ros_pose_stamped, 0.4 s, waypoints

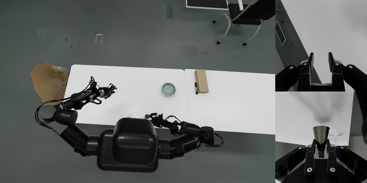R 221 -120 65, 35 74 -58, -91 41 -2, 31. L 410 153 216, 44 -44 -78, -64 47 -62, 36. Camera 42 -32 1212, 34 0 -94, 4 -100 2
right_pose: {position: {x: 0.2212, y: -0.1204, z: 0.0653}, orientation: {x: -0.484, y: 0.744, z: 0.243, w: 0.391}}
right_gripper: {position: 0.0309}
left_pose: {position: {x: 0.4103, y: 0.1528, z: 0.2158}, orientation: {x: -0.413, y: 0.849, z: -0.311, w: 0.106}}
left_gripper: {position: 0.0358}

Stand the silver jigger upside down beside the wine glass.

right_pose: {position: {x: 0.2150, y: -0.1176, z: 0.0445}, orientation: {x: -0.482, y: 0.746, z: 0.245, w: 0.389}}
right_gripper: {position: 0.0000}
left_pose: {position: {x: 0.4130, y: 0.1611, z: 0.1912}, orientation: {x: -0.177, y: 0.952, z: -0.193, w: 0.159}}
left_gripper: {position: 0.0226}
